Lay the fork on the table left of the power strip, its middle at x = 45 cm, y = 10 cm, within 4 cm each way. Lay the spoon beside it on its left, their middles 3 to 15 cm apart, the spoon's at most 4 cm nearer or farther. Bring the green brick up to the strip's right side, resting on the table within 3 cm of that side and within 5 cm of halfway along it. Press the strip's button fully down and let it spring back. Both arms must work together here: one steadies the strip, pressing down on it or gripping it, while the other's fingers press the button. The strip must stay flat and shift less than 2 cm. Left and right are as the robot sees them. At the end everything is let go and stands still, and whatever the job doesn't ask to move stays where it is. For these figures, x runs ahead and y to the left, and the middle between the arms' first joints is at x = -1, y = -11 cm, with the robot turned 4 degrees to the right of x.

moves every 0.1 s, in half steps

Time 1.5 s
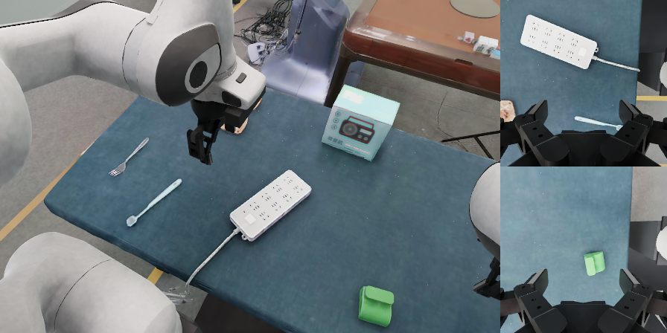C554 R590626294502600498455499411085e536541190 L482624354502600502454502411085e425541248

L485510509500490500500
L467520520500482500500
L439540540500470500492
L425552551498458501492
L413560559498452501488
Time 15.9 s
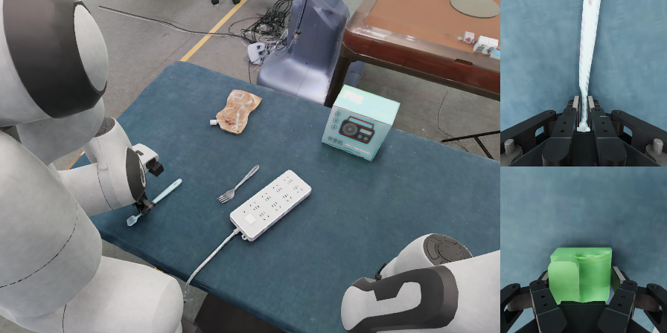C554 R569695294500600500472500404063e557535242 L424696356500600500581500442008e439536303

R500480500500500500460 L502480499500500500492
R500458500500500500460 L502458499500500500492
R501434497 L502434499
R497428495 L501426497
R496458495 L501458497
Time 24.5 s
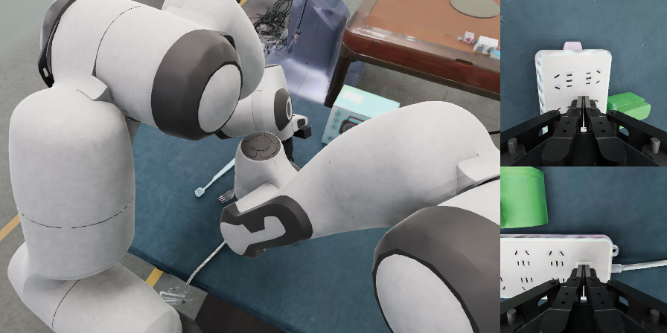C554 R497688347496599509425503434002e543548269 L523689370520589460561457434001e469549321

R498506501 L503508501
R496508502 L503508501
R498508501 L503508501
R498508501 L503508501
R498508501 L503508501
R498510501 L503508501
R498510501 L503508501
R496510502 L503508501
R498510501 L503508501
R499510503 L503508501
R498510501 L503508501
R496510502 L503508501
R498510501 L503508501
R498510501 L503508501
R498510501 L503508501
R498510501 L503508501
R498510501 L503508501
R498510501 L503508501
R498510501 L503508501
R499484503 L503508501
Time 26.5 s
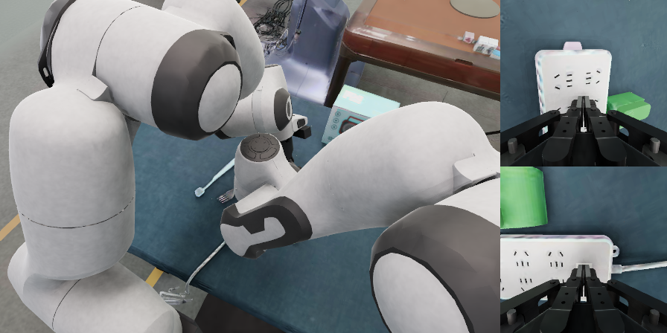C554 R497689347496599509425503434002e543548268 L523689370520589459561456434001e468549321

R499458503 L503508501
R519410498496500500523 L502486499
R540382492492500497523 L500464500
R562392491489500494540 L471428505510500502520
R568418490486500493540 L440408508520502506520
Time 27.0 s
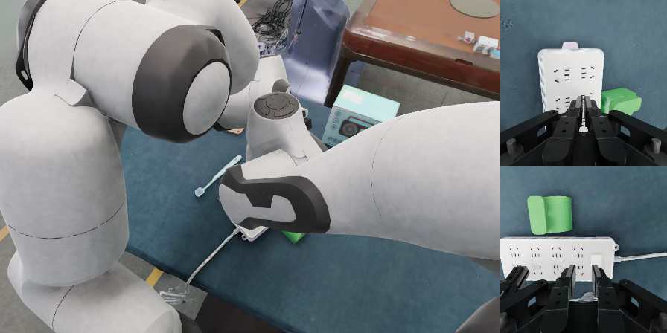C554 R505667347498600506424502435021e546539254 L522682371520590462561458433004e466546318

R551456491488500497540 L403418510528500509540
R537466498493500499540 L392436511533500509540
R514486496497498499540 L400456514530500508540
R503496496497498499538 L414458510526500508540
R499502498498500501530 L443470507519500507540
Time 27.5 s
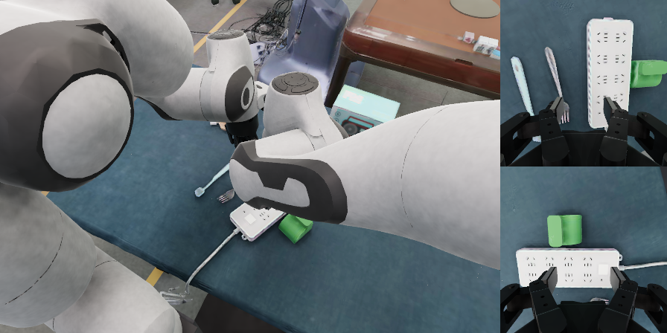C554 R513660346500600500425500434068e547537249 L496664376513598488563483424054e449534295

R500502500498500501521 L461480505513500505536
R498500501500500500513 L483494501505500502527
R501500502 L494498501503500501518
L499500498500500500509
L501500497
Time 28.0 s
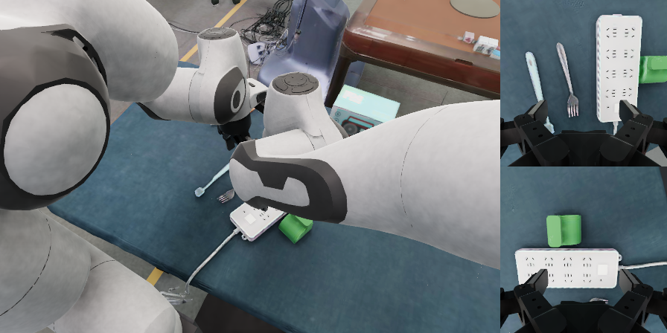C554 R513660346500600500425500434085e547537249 L492663376512599492563487423085e447534291

hold
hold
hold
hold
hold
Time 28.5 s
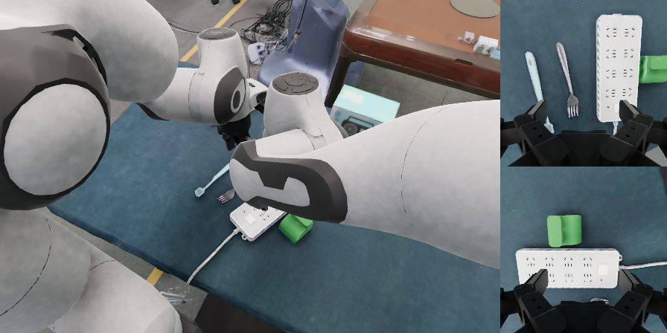C554 R513660346500600500425500434085e547537249 L492663376512599492563487423085e447534291

hold
hold
hold
hold
hold
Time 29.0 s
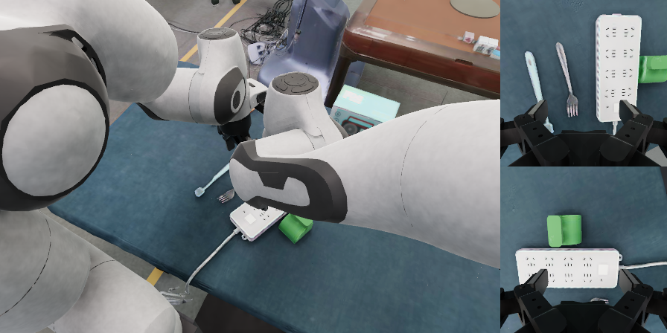C554 R513660346500600500425500434085e547537249 L492663376512599492563487423085e446534291

done
